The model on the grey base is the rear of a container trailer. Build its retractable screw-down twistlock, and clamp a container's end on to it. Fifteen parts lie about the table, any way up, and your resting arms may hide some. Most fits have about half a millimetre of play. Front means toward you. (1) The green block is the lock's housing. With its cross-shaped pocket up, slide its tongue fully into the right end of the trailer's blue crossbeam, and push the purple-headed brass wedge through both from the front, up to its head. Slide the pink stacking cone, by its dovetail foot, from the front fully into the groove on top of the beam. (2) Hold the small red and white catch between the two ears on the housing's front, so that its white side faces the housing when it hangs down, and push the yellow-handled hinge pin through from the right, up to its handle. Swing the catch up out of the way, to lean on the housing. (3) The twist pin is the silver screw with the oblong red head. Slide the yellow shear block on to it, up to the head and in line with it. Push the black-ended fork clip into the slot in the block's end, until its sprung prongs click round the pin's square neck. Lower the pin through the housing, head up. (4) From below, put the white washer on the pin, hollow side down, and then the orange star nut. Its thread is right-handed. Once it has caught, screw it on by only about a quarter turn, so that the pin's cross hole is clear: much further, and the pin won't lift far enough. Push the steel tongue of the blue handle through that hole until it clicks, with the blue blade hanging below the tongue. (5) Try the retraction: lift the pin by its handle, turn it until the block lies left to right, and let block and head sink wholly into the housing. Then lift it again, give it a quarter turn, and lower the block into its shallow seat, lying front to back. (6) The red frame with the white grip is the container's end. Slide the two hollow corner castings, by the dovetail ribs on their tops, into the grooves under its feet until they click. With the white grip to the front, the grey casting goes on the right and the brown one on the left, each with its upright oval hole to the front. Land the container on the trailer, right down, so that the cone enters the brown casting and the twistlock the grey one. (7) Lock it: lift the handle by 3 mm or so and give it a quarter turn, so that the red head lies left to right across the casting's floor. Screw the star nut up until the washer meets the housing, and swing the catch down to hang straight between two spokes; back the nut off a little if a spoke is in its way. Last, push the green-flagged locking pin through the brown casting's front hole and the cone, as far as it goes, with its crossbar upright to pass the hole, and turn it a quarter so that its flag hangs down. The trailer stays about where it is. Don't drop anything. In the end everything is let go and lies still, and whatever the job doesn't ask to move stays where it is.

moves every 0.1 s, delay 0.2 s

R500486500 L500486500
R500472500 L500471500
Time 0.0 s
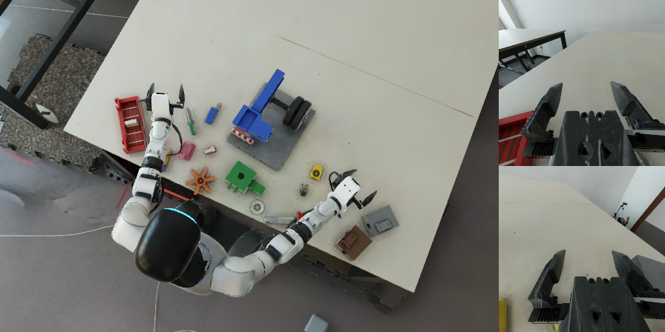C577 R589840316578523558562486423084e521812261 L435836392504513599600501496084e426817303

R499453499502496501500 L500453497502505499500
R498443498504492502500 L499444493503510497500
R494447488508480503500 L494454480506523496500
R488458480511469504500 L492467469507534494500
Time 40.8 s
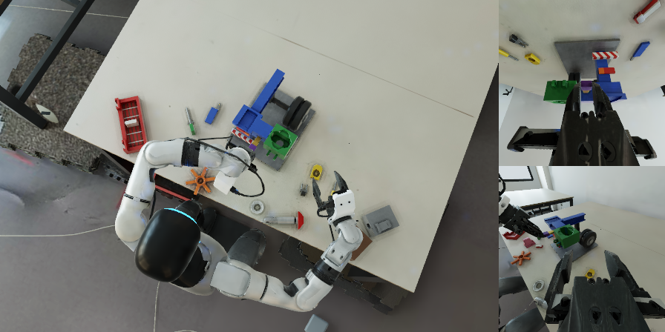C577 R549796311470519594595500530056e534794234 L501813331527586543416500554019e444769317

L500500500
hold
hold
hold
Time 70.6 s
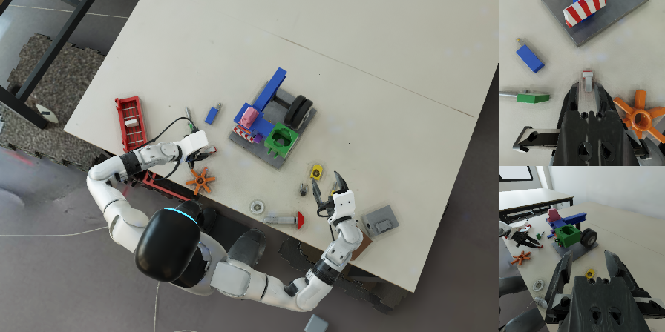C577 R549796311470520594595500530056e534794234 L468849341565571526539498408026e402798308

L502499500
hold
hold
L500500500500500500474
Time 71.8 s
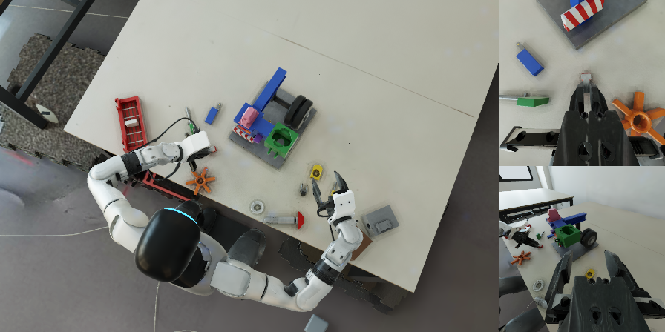C577 R549796311470520594595500530056e534794234 L469848341566571526538500407009e402798309

hold
R486500500502494502474 L500491501
R472501501504489505474 L500481501
R453501500507481509486 L504464494497505495491
R441500499509475512500 L508451486494510490491
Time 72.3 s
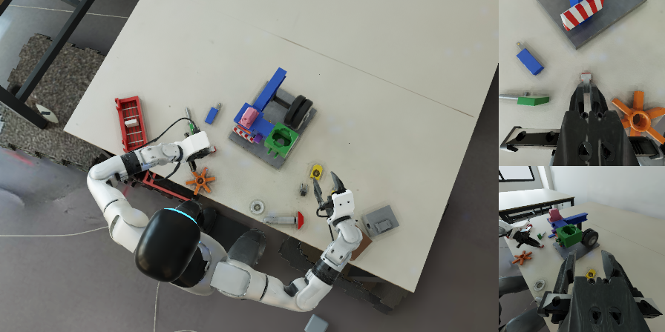C577 R547796311468519593594501533039e534795234 L468847341565571526537500407009e402797309

R435500496510473513500 L511446476492516486491
R433499494511473513500 L512446470491519483491
R433498491511473514500 L511447467492520483491
R434498489510473515500 L510445467494521482491
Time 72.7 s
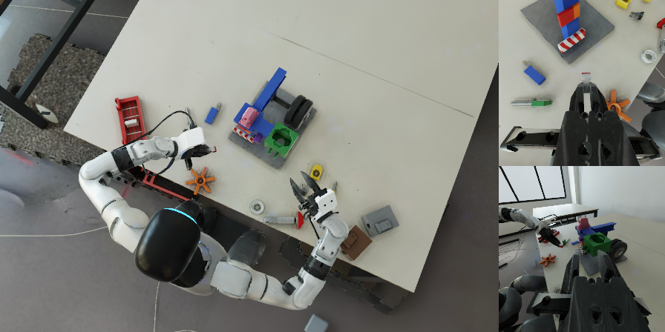C577 R527797311442503581581508558031e532801235 L470832336575565513525490404009e399791309

R435498486509473515500 L507444466496521483491
R435497484508473515500 L505445466498521483491
R442496483507476513500 L503445466499522484491
R448496484506479512500 L501446466501522484491
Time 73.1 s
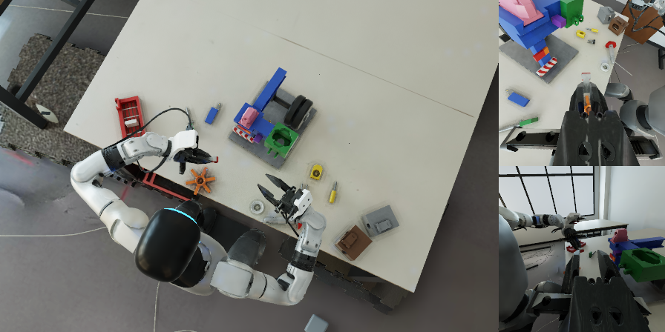C577 R505797307421483559558512581031e527809237 L473815324586550488498480402009e395785307

R468497489504487508500 L499451470502519486491
R484498494502493504500 L497458473502517487491
R494498497501497501500 L498473484501510491491
R495498498 L499486494501504495491
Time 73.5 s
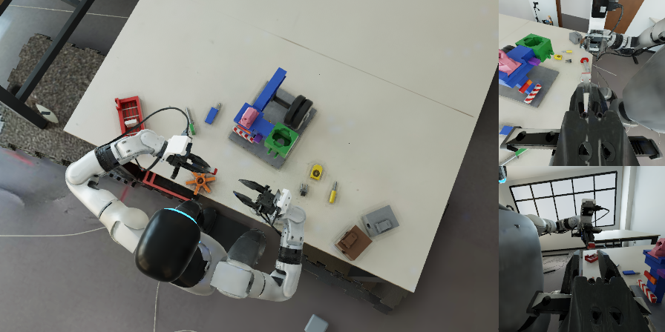C577 R491796303414470541539513591031e523814240 L473798313587535466470484406009e394781306

R495498498 L500493500
R496499499 L500496501
R497499499 L500496502
R498499500 L500496502
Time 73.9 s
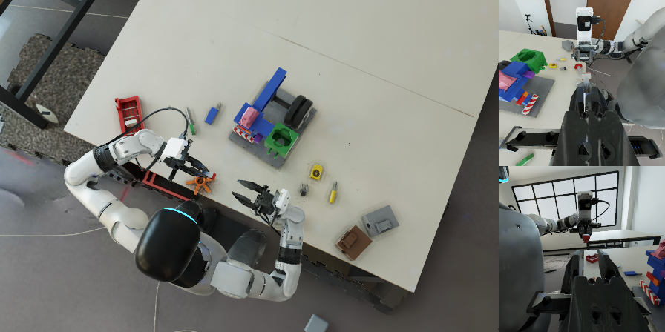C577 R490796303413470540538512592031e523814240 L473793310587531461463487408009e394780306

L500497502
L500498501
hold
hold
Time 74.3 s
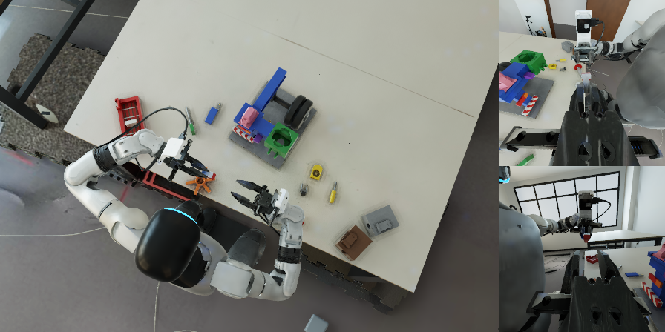C577 R489796303413469539537512592031e523814240 L473793309587531461463487408009e394780306

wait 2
R495498502
R491497504
R489497504
R490498504
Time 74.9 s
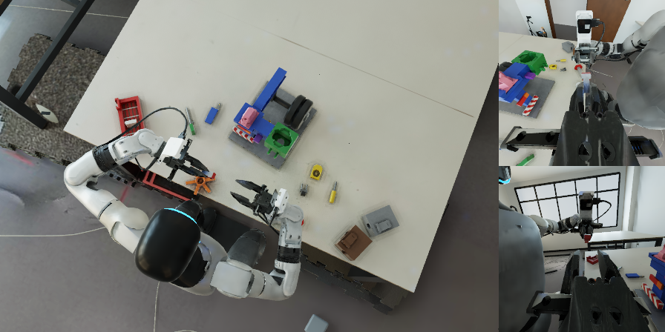C577 R488795303413468538537512592031e523814241 L473792310587530461463487408009e394780306

R492499503
R492499503
R492499504
R492499504499501498500
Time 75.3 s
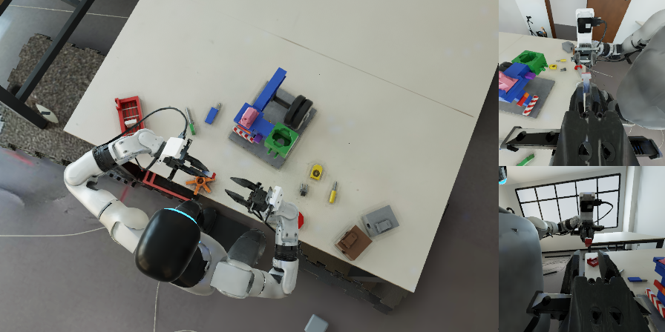C577 R485793304413468538537512592031e522815242 L473792310587530461463487408009e394780306

R494500503
R497502502
R499502501
R499502501
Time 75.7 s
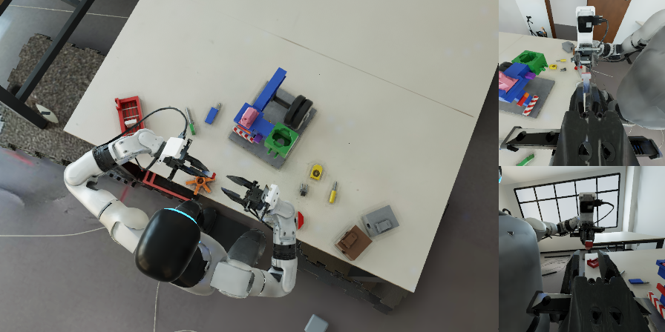C577 R483792305414468539537512592031e522815243 L473792310587530461463487408010e394780306

R500503501
R500503501
R500502501
hold
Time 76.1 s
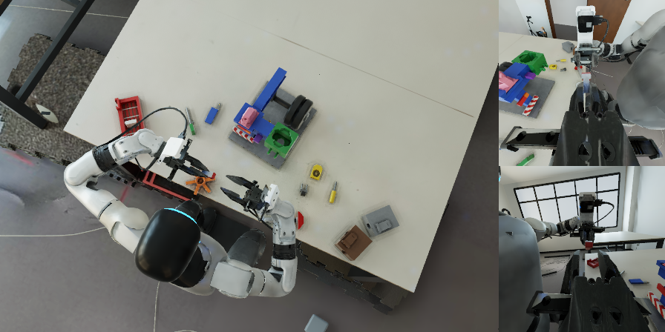C577 R482792305413469539537512592031e522815243 L473792310587530461463487408010e394780306

hold
hold
R493498505
R485496509
R479494510
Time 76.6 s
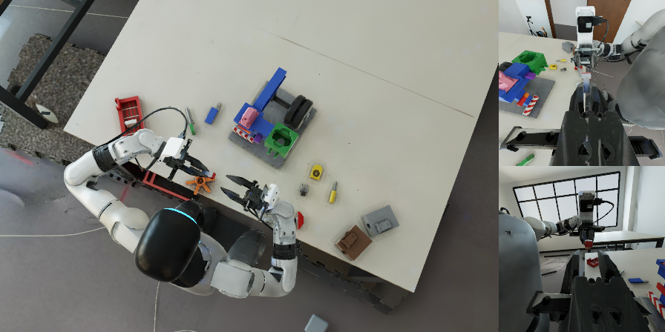C577 R482792306413469539537512592031e522815243 L473792310587530461463487408010e394780306

R478494509
R484496506
R489497503
R494499501
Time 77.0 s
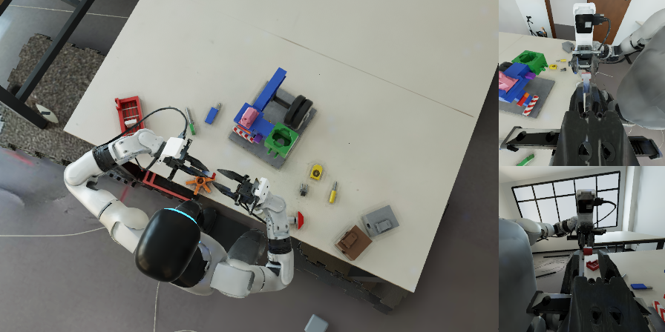C577 R476790309413469539537512592031e521816247 L473792310587530461463487408010e394780306

R497499500
hold
hold
hold
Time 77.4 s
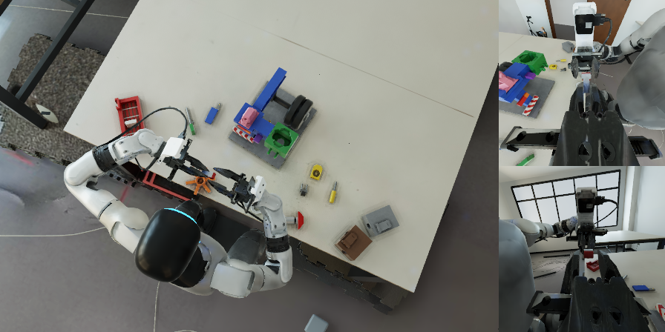C577 R474790310413470539537513592031e520816249 L473792310587530461463487408010e394780306

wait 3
R499499500500499500468
R499499500500499500468
R500500500500500500483
R500501500499500499485
R500500500499500500485
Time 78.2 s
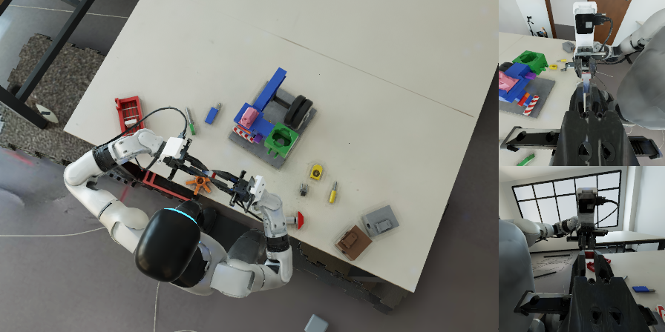C577 R474790310413470539537512592016e520816249 L473792310587530461463487408010e394780306

R500500500500500500485
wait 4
L500500500500500500514
L500500501500501500511
L500500501500501499508
L500501502
L492499505
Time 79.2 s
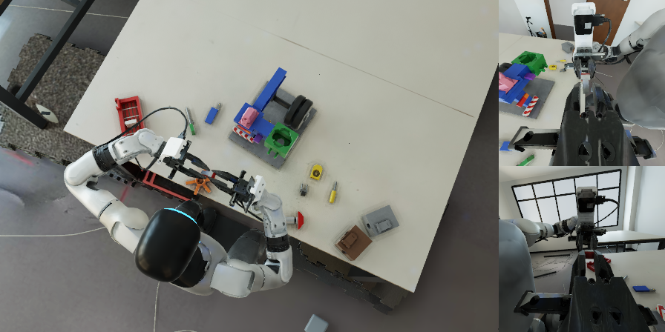C577 R474790310413470539537512592016e520816249 L473792309587529460462487408020e394780306

L484496508
L479494511
L479492511
L487494507
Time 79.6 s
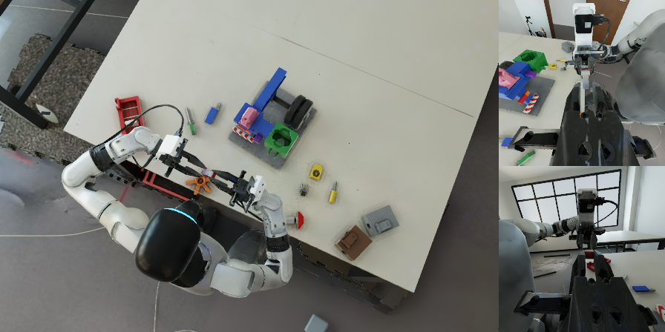C577 R474790310413470539537512592016e520816249 L469791311587530460462486408020e393779305

L494496503
L498498501
hold
hold
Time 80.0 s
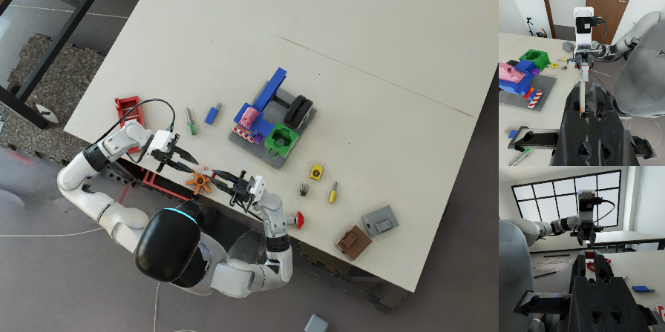C577 R474790310413470539537512592016e520816249 L465790313587530460462487408020e391777303

hold
hold
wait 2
R510493503500500505490 L500500500500500501512
R520487507501501510490 L500501500500500501512
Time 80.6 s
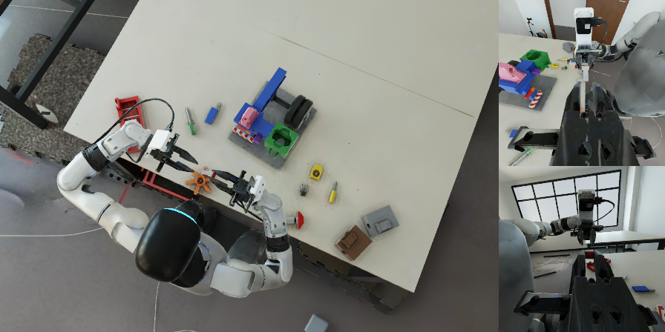C577 R474790310413470539537512592016e520816249 L465790313587529460462487408020e391777302

R537476511502502519490 L504499502507501498507
R547469513504502524490 L509496503515503495500
R555467512505503527490 L515492505526504491500
R557467510506503528490 L518489506533505489500
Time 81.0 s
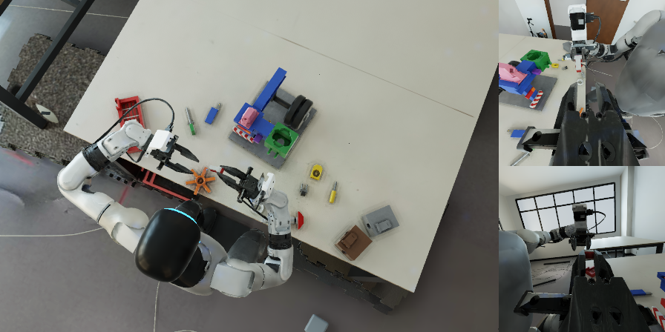C577 R484784314420455540537517591016e520816251 L466789314587530461461494408031e392778303

R553471507507504525490 L520487507536504487500
R547474506508504522490 L521486507537504486500
R529484502505502514490 L520485506537503486500
R514492500502500507490 L520484505537503485500
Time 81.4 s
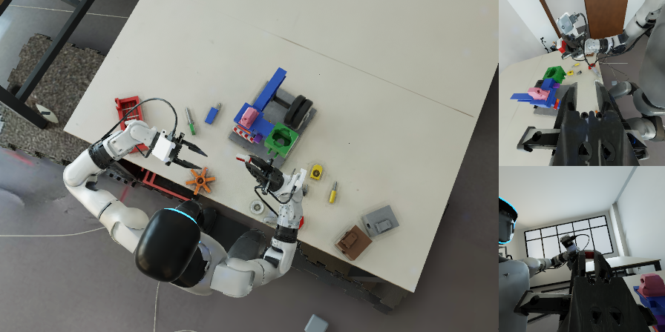C577 R502774317440431540536521591016e520815255 L473785317590531469459535416031e394780306

R503497498 L519482504536502485500
R501498499 L519480503536502484500
R500498499 L519479502536501483500
R500498499 L518479500536501483500
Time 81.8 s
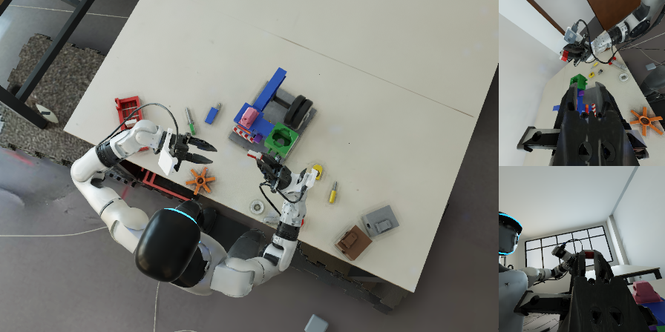C577 R505773318444427539535522591016e519815257 L479780319595526480467573440031e398783310

R499498499 L516480500532501484500
R499498499 L513481499528501486500e513509508
L508488498518501491500
L504493500509500496500
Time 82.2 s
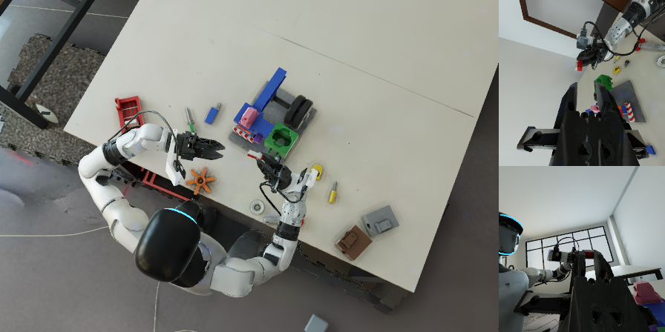C577 R505772318444426539535522591016e520815257 L485773319598514486483595474031e401785312

L501498500
L501499499
L501499498
L501499498
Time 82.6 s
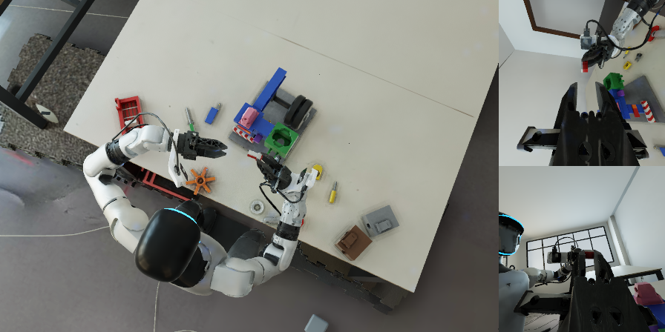C577 R505772317444426538534521591016e520815257 L486772320599512488486597481031e403786313

L501499498
L501499499
hold
hold
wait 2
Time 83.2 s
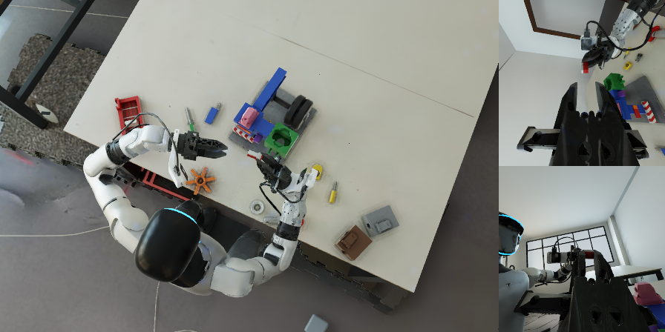C577 R505772317444426538535521591016e520815257 L486771320599511487486597482031e403787313

L506501499
L511502499
L511504500
L509504500
L508503499
L509502499
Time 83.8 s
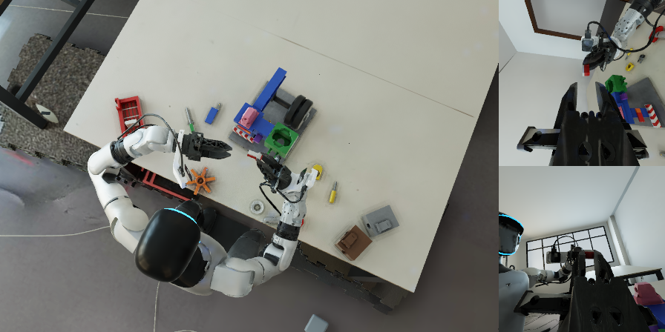C577 R505772317444426538535521591016e520815257 L489771319599511487487598482031e405787314

L509503498
L508503498499499500500
L505502499
L503501499
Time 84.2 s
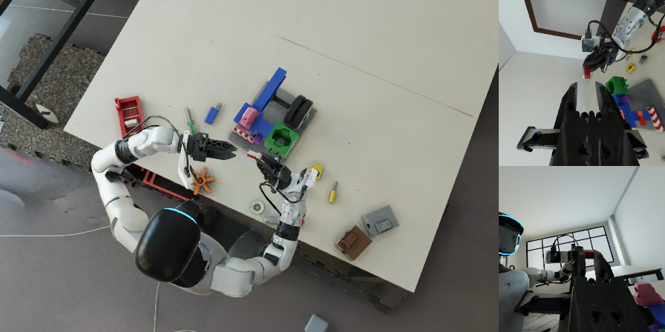C577 R505772317444426538535521591016e520815257 L492772319599511487487597481031e407787315

L501501499
hold
hold
hold
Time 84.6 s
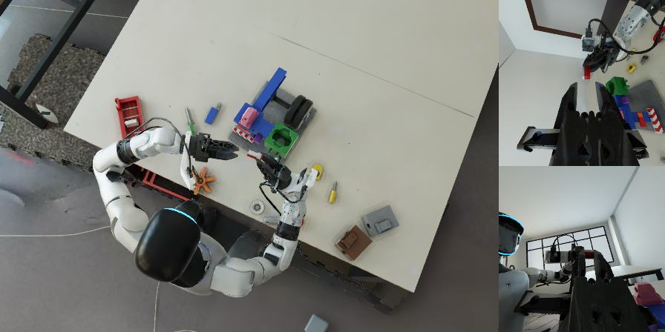C577 R505772317444426538535521591015e520815257 L493772318599510488487597481031e409788316

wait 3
L509501499501501501500
L519502498
L524503498
L523506501
L517504501
L511503502
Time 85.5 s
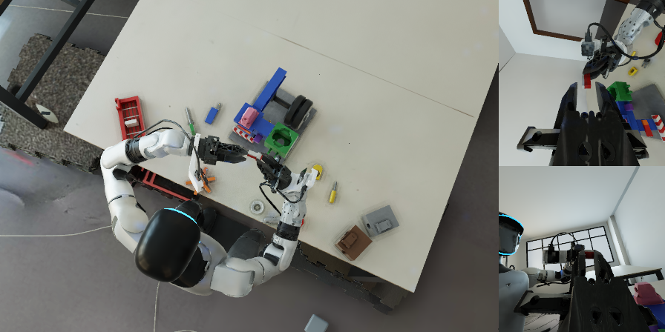C577 R505772317444426538535521591016e520815257 L499773317598511486487597482031e413788318

L505501502
L503499501
L501498501
L501498501
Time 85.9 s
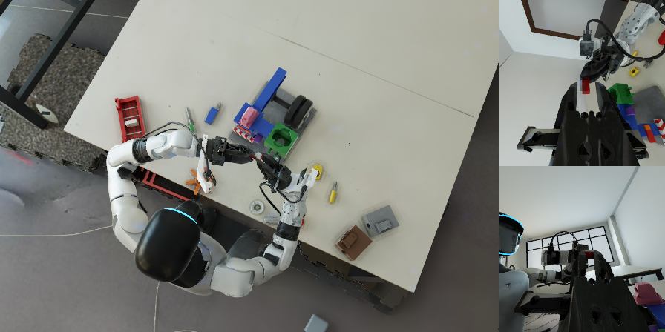C577 R505772317444426538535521591016e520815257 L503774317598512487486597482031e417788319

hold
hold
hold
hold
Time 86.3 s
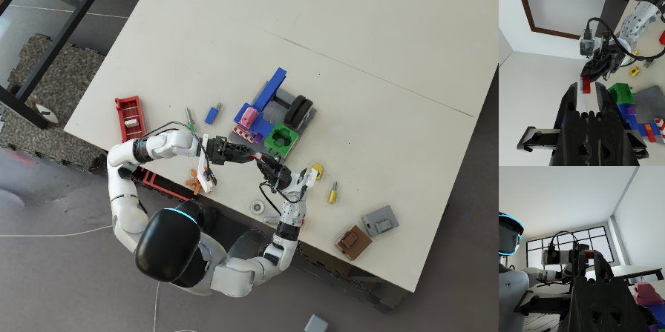C577 R505772317444426538535521591016e520815257 L503774317598512487486597482031e417788319

L500499499500500501468
L500500499500500501468
L500500500500500501483
L500501500500500500484
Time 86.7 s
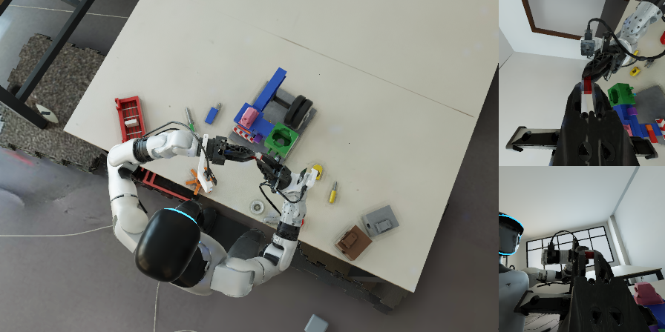C577 R505772317444426538534521591016e520815257 L503773317598512487486597482017e417788319

L500501501500500500484
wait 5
R500500500500500500514
R499500500500500500511
R499500500500500500508
hold
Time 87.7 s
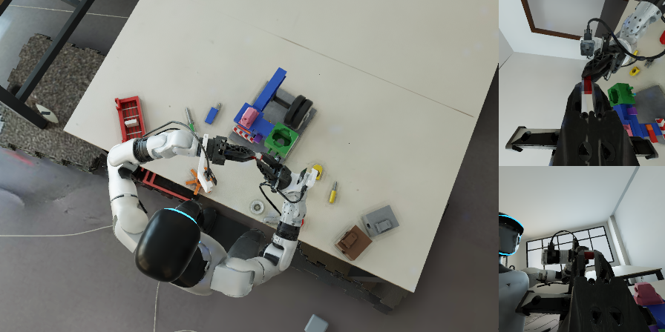C577 R505772317444426538535521591021e520815257 L503773317598512487486597482016e417788319

R505507497
R510513494
R514518492
R515519491
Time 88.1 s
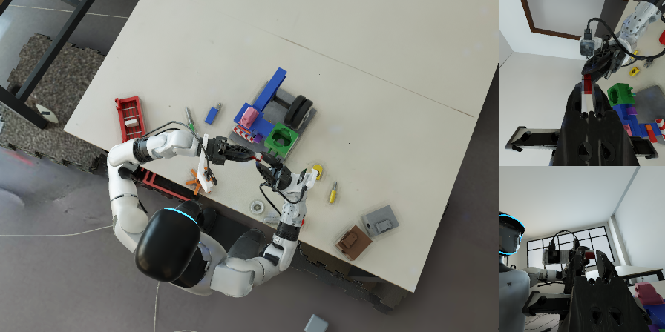C577 R506774316444426538534521592026e520815256 L503773317598512487486597482016e417788319

R510513494
R506507497
R502502499
R502502500
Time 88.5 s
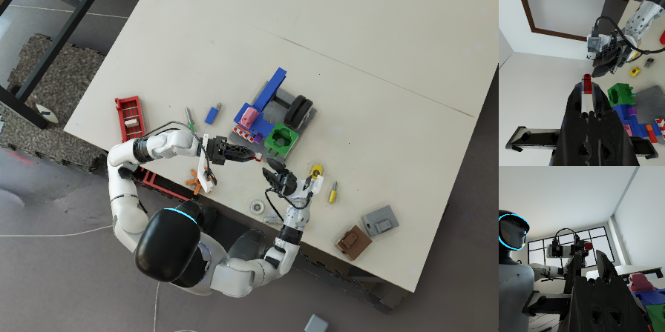C577 R510778314445426537534521592026e520815254 L503773317598512487486597482016e417788319

R502502500
R501502500
hold
hold
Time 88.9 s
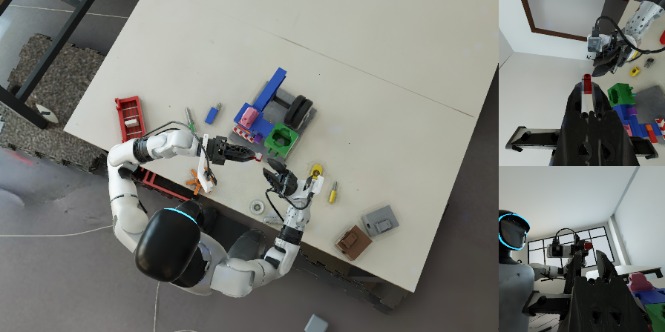C577 R510778314445426538534521592026e520815254 L503773317598512487486597482016e417788319

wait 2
R509512501493506498500 L498503502508500504490
R517523503486511496500 L496506504517500508490
R529537505477518493500 L494512507528500513490
R535544505472521492500 L494517508535500517490
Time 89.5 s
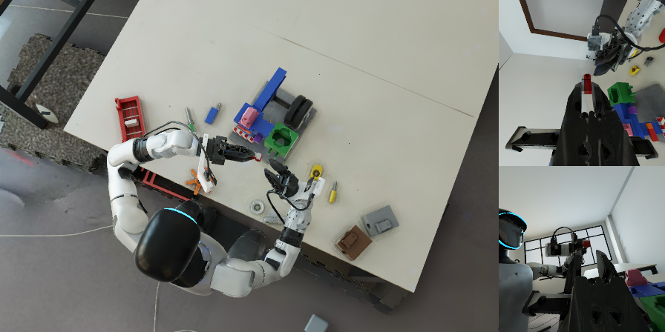C577 R512781314445429544538526589026e521815252 L503774317598515487484598487016e417787319

R540549503469523489500 L498523507538501520490
R540549501468523487500 L501526506539502521490
R541548498468522485500 L504529506538504521490
R541548495469522484500 L505530505538505521490
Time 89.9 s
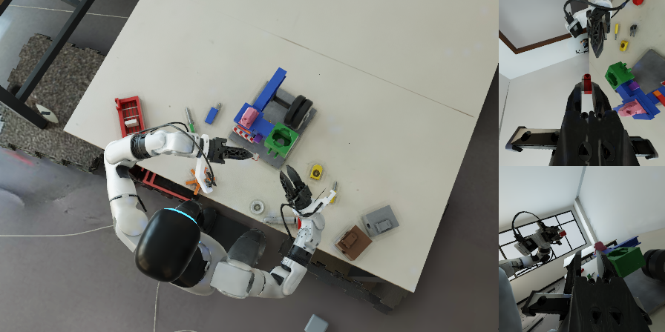C577 R526800315456463582566549557026e524813239 L502780319592540498463587533016e419780320

R541548491469521482500 L506529505538506520490
R542547488469520480500 L506528505539507520490
R543546484469519478500 L506527505539508519490
R543545481469519478500 L505526505539509519490
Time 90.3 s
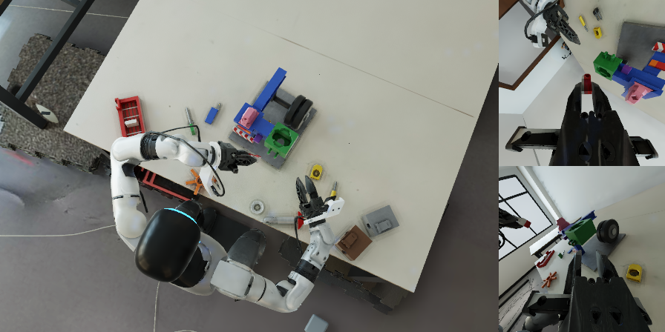C577 R540819312476507597586547518026e527807231 L504790319580559513451552570016e425775320

R542546476469518477500 L505525505539511518490
R542545473469518476500 L505523505540512518490
R538538473473516478500 L504522506540513517490
R533531474477513481500 L504519506540513516490
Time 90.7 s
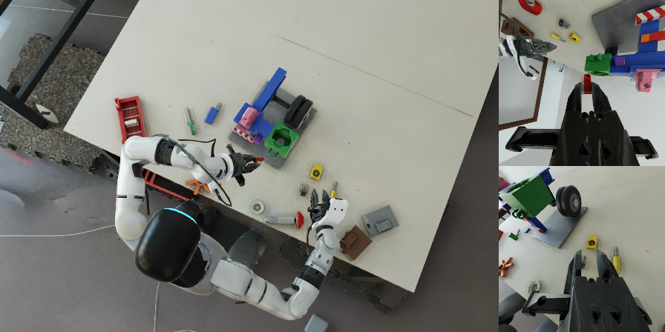C577 R553833306500542591596525489026e529803228 L506798319571565528455510589016e433772320

R521519482486508488500 L504518506539514516490
R511509490493504494500 L504517506539515516490
R506501496498502498500 L504516506539516516490
R504500497 L504515506539517516490
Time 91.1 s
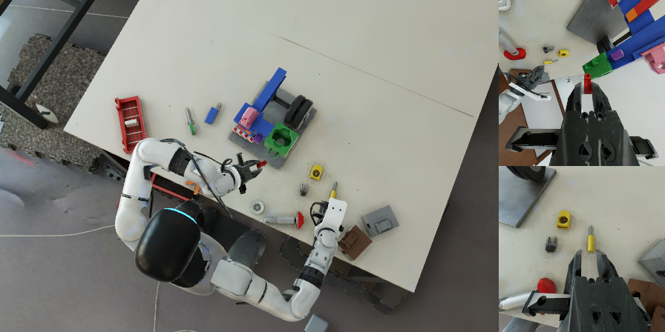C577 R561843299520560577596502474026e529801228 L508806319565562545476462589016e441770318

R505499497 L503514506539518515490
R505499497 L503513506538518515490
R504499498 L502510505534517513490
R503499498 L502508504531515512490
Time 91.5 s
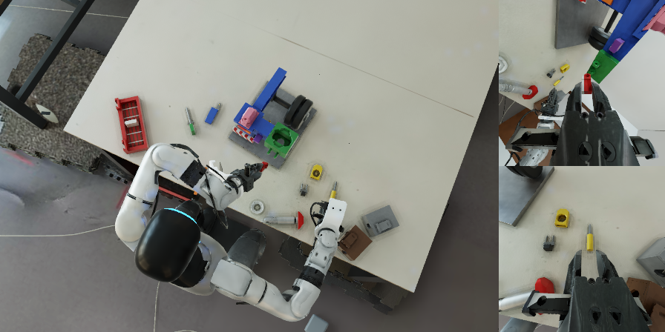C577 R562843299521561576596501473026e530801228 L509813319565553555505425566016e449770315

R502499499 L501504505520509507490
L501499504511504502490
L501496505505500499490
L501496503503500499490
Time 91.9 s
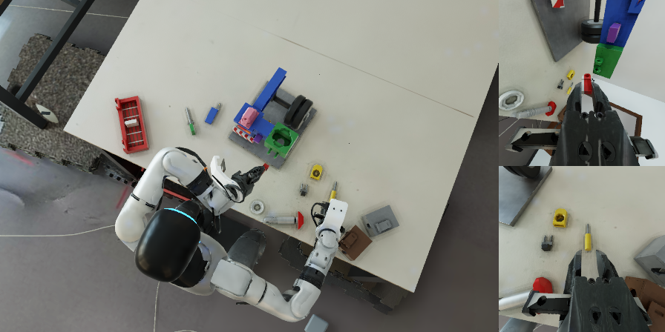C577 R562843298522561576596500472026e530801228 L510817319568545558524412540016e453771312

L501497503
L501497503
L501497503
L501498502
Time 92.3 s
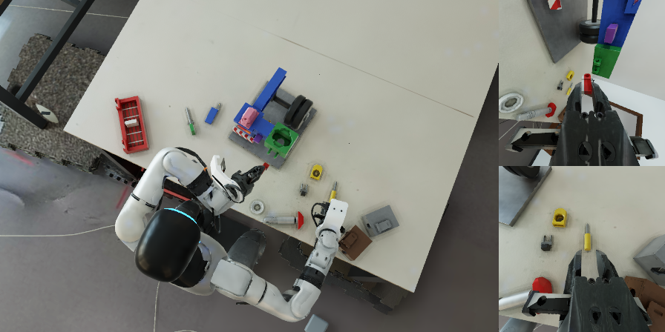C577 R563843298522561576596500472026e530801228 L510816319568544559524411538016e454771312

L500499501
hold
hold
hold
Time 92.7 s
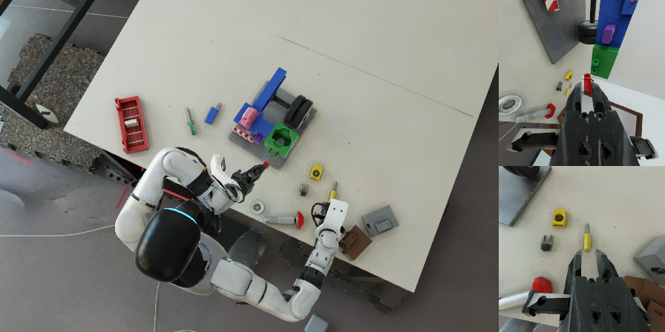C577 R563843298522561576596500472026e530801228 L510816320568543559524410537016e454771312

hold
R501505506500501500500
R503511512500502500500
R504516516
R504520514
R503516510
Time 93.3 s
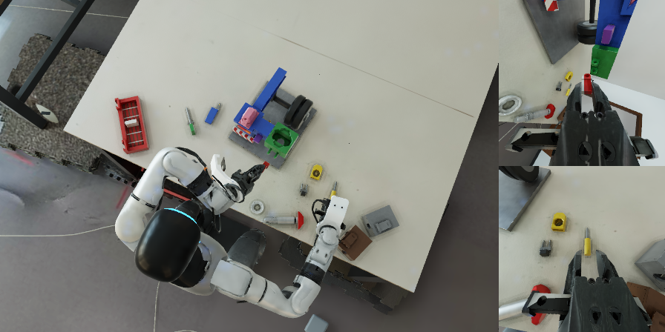C577 R564844302523560576596500471026e530802231 L510816320568542559524410537016e454771312

R501513505
R498508502
R497504502
R496502502
